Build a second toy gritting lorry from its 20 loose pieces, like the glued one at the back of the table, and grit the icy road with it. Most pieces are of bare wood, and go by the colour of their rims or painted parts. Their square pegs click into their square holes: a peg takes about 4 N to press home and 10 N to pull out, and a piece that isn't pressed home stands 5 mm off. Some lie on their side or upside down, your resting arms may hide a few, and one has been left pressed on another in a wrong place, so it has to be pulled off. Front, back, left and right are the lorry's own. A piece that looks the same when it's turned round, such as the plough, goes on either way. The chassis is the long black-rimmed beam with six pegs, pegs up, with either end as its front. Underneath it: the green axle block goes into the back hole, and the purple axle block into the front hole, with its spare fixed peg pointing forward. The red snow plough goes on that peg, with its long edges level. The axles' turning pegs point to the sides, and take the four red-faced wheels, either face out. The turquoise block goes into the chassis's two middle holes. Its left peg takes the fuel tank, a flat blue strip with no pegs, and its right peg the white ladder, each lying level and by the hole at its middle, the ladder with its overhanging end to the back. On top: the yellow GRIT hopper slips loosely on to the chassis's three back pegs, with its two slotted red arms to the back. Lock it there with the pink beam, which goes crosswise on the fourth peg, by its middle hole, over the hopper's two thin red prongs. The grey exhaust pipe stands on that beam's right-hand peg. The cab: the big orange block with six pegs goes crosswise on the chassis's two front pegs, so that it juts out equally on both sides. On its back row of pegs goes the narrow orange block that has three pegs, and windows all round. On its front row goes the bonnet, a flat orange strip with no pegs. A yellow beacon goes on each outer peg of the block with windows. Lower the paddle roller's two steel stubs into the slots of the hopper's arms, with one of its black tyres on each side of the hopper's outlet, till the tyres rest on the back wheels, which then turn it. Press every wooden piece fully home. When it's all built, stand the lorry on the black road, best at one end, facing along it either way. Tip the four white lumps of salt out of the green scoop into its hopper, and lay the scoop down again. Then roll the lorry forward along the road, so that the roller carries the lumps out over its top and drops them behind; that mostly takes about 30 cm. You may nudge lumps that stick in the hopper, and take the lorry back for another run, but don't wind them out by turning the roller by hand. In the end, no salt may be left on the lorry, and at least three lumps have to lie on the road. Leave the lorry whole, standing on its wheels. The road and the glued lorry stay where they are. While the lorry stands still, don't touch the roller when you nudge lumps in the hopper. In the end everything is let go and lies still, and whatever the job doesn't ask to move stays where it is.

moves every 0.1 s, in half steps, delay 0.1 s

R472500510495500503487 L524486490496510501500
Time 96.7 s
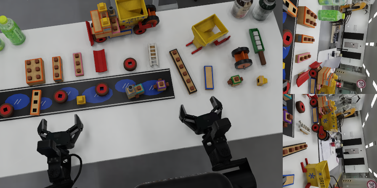C572 R543751335469511594595511530107e580712207 L429753321490512599599489512107e461714190

R442500517491500507487 L546474481493520503500
R423492524490500509489e495510532 L557466473493524505500e447478443
R451492516495500505500e519508530 L535482482493514503500e440480458
R447492512494496501484 L540484480493518503500
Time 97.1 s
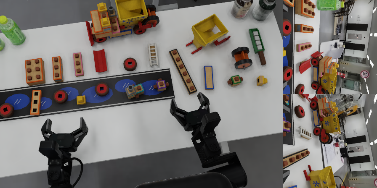C572 R533751338469516594594517528093e578713210 L437748318501516599600491500107e455711183

R435498512488498502485 L553476476491522503500
R422492516487496504488e498508538 L557466473491524505500e435470461
R449492512493498503500e520506538 L537478482495516503500e435474475
R448494506494494497481 L540482480495518503500
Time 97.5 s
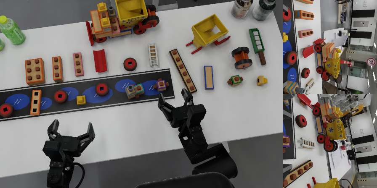C572 R522751340468523592594520527078e578714215 L446743314515521597599493487107e445707177

R433502501487492492482 L553476476491522503500
R421496501485492491487e497506544 L559466473491524505500
R449490504492496497500e515504543 L537478484495514503500
R452494498493492491482 L539478482496516501500e469482491
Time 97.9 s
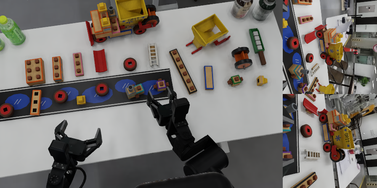C572 R510752340466533588594519529061e578715222 L455738310526526593596494474107e437703174

R445504491491490482483 L551474476491522503500e461478494
R437496492490490484488e498502548 L553468474491524505500
R456494495493494491500e513500547 L535478483496516501500
R468494497500492490485 L529484486498512502500
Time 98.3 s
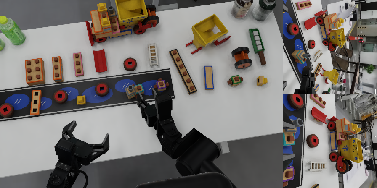C572 R500753338466543584594511533044e579716229 L464733306538531587592494461107e432700173

R471502493498492488485 L529486486496512501500
R473502493498494489490 L529484486496512501500
R476498496499496492500e510496540 L522486489496510501500
R480498497499498494500e515496543 L520488491498508502500
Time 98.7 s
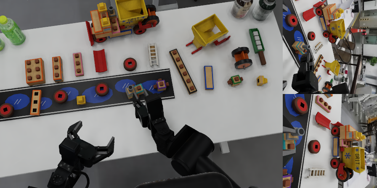C572 R496754337466547582593506536030e579716234 L468731304544534583589494456107e429699174

R486500500501496492500 L515490494500506502500
R486500498499496494500 L515492494498506502500
R488504498499498496500 L513492494498506500500
R486500498499498496500e505496529 L513490494500506500500
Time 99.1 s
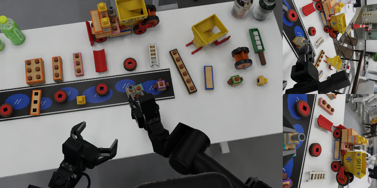C572 R493754336466549581593502538030e580715240 L472729302548536580587494451107e427698174

R487500496e511494534 L511494496
R493496503 L509496497
L504498499
hold
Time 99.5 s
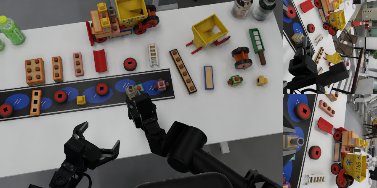C572 R491754336466550580592500538030e580714243 L473728302549536580586494450107e427698174

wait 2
R496510513
R492518525
R488516526
R488510522e493492533
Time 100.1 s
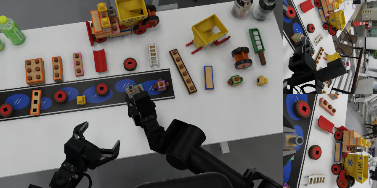C572 R490757339467550580592500538030e579714246 L473728302549536580586494450107e427698174

R492504513e503492533
R496502513
R496506513
R494506513
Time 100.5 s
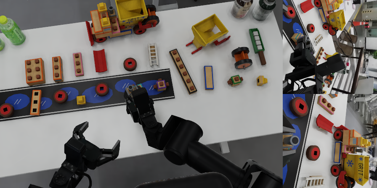C572 R489759342467550580592500538030e579713250 L473728302549536580586494450107e427698174

R492504511
R492504511e500492526
R492504509e503490529
R496502510
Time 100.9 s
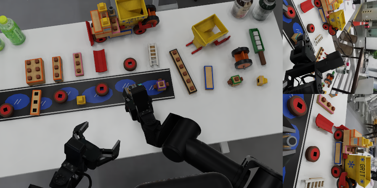C572 R488760344467550580592501538030e578712253 L473728302549536580586494450107e427698174

R497500504500500498469
R498500500500500500469
R496498499500500500481
R496498499500500500482
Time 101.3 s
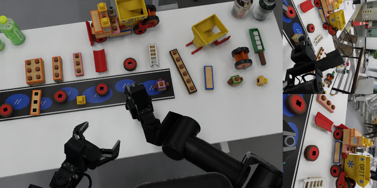C572 R488760345467550580593500538018e578712255 L473728302549536580586494450107e427698174

R496500499500500500482
R498500500500500500482
hold
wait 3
R489478482500490502490 L503510484499506504487
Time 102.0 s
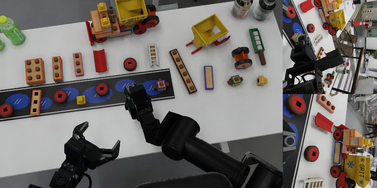C572 R488760345467550580593500538018e579711255 L473728302549536580586494450107e426697174

R478456464499478504490 L503520468499510506487
R478448460499476504490 L504526462499510506490
R480450460500478502490 L500528490499510508483
R477446458501476504490 L497526516499510508486
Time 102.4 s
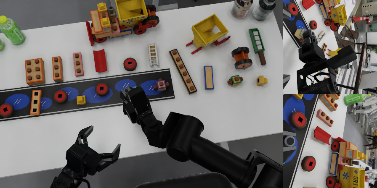C572 R484752338456550574587502550018e583711256 L474731297552538577583498445092e424695173

R478448460501476504490 L493518529501508506490
R478450460500478502490e531484523 L494514539501506504491
R476448462500478502490 L492510547502504502493
R479450466502478502490 L492506547502504502495
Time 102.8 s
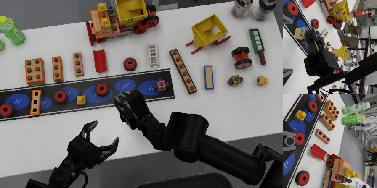C572 R478741328442549565576505565018e589708259 L473735304555540574580501440075e422698180

R489468480502486502490 L495504532
R493476483500490502490 L498502526502502502494
R491478478498488502490 L498504524500502502494
R491474482500488502490 L496504524500502500495
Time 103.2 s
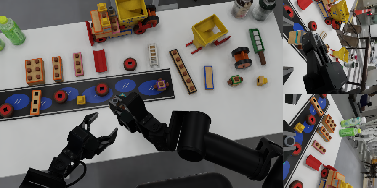C572 R475735323435548558569506572018e592707261 L472736309555541573579503439069e421700186

R494480489502492500490 L497502520
R496484489502494500490 L497502516
R496488489500494500490 L500502514500502500500
R495490491500494502490 L498502512
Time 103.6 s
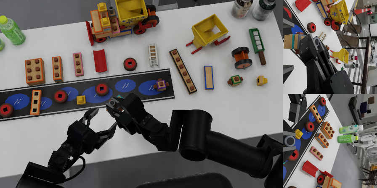C572 R474732321432548556566506575018e592706263 L472736312556540572578503438068e421702189

R495488491500494502490 L498502512
R497490491 L498504512
R497490493500496500490 L498502510
R500494498 L499500506
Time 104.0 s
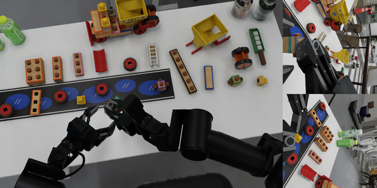C572 R472730319429547553563507578018e593705263 L471737314556541572578503438068e421702191

hold
hold
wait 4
L510508512
L517514521
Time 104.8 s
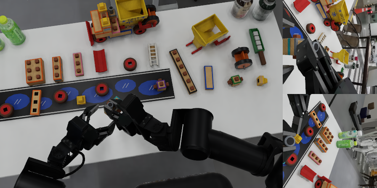C572 R473729319429547552562507578018e593705264 L472738315556541572578503438068e422703193

L518514523
L513510520
L506504513
L504504511
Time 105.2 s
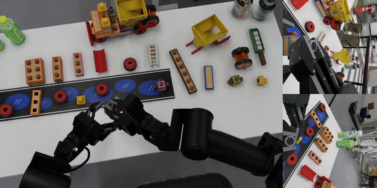C572 R473729319429547552562507578018e593705264 L475740319556541572578502437068e423705196

L506506511
L508506511
L508504511
L507504509
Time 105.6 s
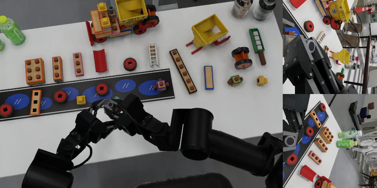C572 R473729319429547552562507578018e593705264 L476741321556541572578502437068e424706198

L505504509
L503502507
L501500504502500502460
L500500502502500502460
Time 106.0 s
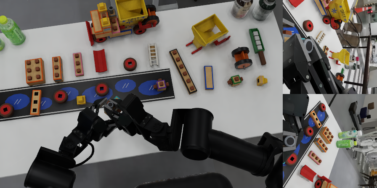C572 R473729319429547552562507578018e593705264 L477741322556541572578503437057e425707199

L498500502500500500460
L498500502500500500460
L498500502500500500460
L498500500500500500460
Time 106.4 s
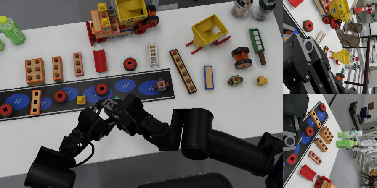C572 R473729319429547552562507578018e593705264 L477741322556541572578503437054e425707200

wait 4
R498498500 L498504500
R498496502 L498508498
R498494502 L499512496
R495490503502500502490 L497514495
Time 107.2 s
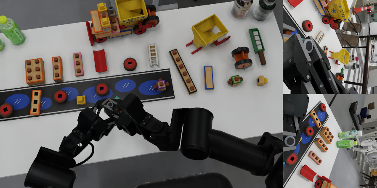C572 R473729319429548552562507578018e593705264 L477741322557540572578503437054e425707200

R495488503 L497516495496500501490
R495484505 L497520493
R493482505 L497522493
R493478507 L495524491495498503490
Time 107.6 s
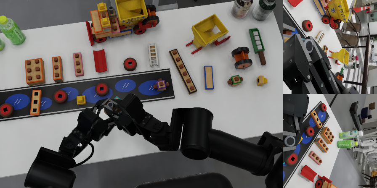C572 R473729319430548552562506578018e593705264 L477742322557539572577503437054e425707199

R493478507503500507490 L495524491495498503490
R493478507503500507490 L497522491493498503490
R495480505 L499520492494500501490
L504500499
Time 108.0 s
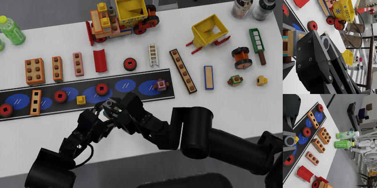C572 R472727320428546552562507578018e593705265 L476745321555542572578503438054e425707199

L504500499
L504500499
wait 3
R530500505500510500490
R560498508500520498490
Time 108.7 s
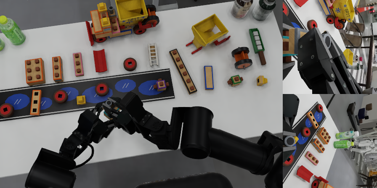C572 R473726320429546553563507578018e593705264 L477745321556542571578503437054e425707199

R576502504498524498490
R547504500498514500490
R547512500498514500490
R562516504498520498490
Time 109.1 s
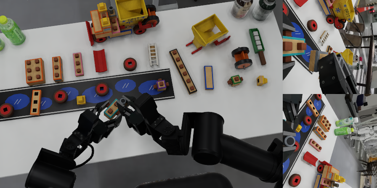C572 R485726322438546563573507567018e600705258 L477745321556542571578503437054e425707199

R574522504498522498490
R545516499498512500490
R547522500498514498490
R560524504500520498490
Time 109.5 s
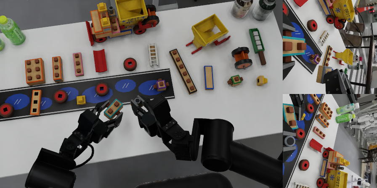C572 R496728323447547570581506558018e606705252 L477745321556542571578503437054e425707199

R573534502498522498490
R543524497498512500490
R545524499498512500490e516500464
R560526504498518500490e519498459
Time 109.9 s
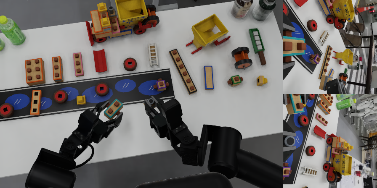C572 R506732324455547576587506549018e610704247 L477745321556542571578503437054e425707199

R573534502496522497490
R545524499498514498490
R545524499498514498490
R561528502498518498490
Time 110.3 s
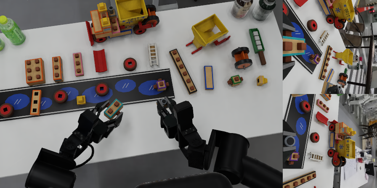C572 R517736325465548581593506536018e614703240 L477745321556542571578503437054e425707199

R573536502498522498490
R547524500498514498490
R545526497498512498490
R560526504500518498490
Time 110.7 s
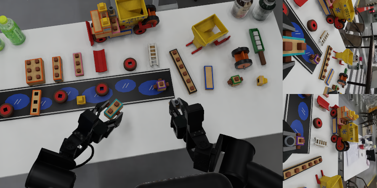C572 R527740326474548584596505526018e616702235 L477745321556542571578503437054e425707199

R575536502499522496490
R547524500498514498490
R547524500498514498490
R561526502498518498490
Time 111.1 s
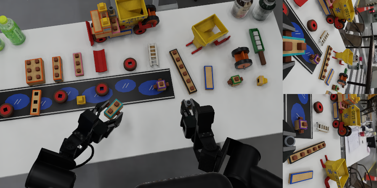C572 R539745327486548587599505513018e618701231 L477745321556542571578503437054e425707199

R573534502498522498490
R547524500498514498490e500500476
R545524499498512498490
R557526501498518500490
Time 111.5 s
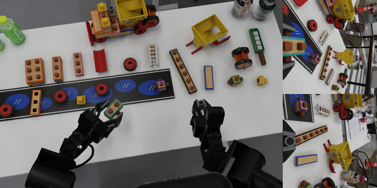C572 R549749328496549587600503502018e618701228 L477745321556542571578503437054e425707199

R573532502498522498490
R545522499498514500490
R545522499498514500490
R559526502498518500490
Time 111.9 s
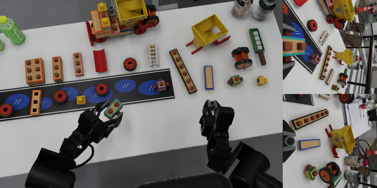C572 R560754329508549587599503489018e618701224 L477745321556542571578503437054e425707199

R571534501498522498490
R545522499498514498490
R543522499498514498490
R557524501500518500490
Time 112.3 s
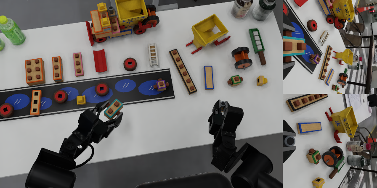C572 R571758329519549585597502477018e617701222 L477745321556542571578503437054e425707199

R561528500498518500490
R547522500498514498490
R533522499500510498490e484510489
R522524500500508500490e482510489
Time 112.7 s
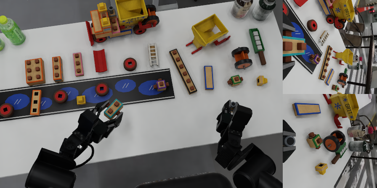C572 R581762330528549583595502467018e616702221 L477745321556542571578503437054e425707199

R521524497498506500490
R516518499498504500490
R514516500
R510512502500504500490
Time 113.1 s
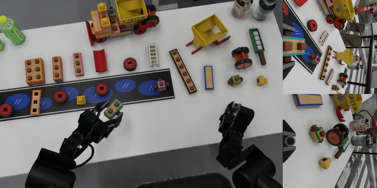C572 R584766330530550581593501464018e613703220 L477745321556542571578503437054e425707199

R506512501
R502512500
R500516500
R498512500
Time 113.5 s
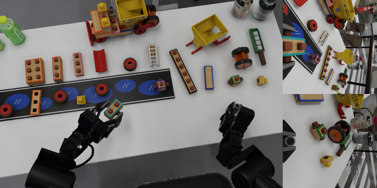C572 R585769330532550581593501462018e612704220 L477745321556542571578503437054e425707199

R496506497
R496502497
R496502497
R498502498
R498504498
R498502500
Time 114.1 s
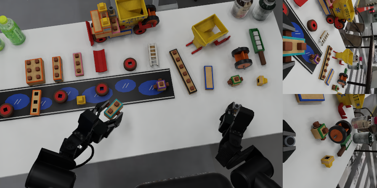C572 R585769330532550581593501463018e612705220 L477745321556542571578503437054e425707199

hold
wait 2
R500502500500500500514 L520520489500514498490
R500502500500500500511 L540542478503526496490
R500500500500500500509 L533546481501522496490
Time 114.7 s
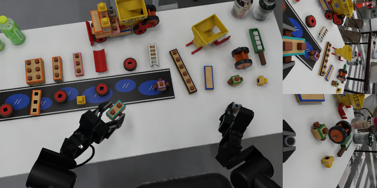C572 R585769330532550581593501463026e612705220 L481748319563540566572502430054e425707201

R501498496 L533546481501524496490
R499496494 L540546478503528496490
R497496491 L533544481500524498490
R492482476 L535542482501524496490
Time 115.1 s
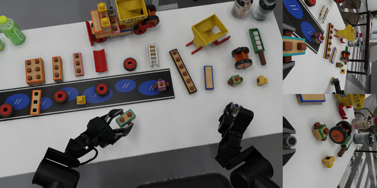C572 R584769329532550581593502463027e612704219 L489757314575537554558501418054e427709205

R485470457 L542546481503528494490
R484472459 L535542482501522496490
R495458483495504505500 L524540490500516498490
R503436505492512509500 L517540493500514498490
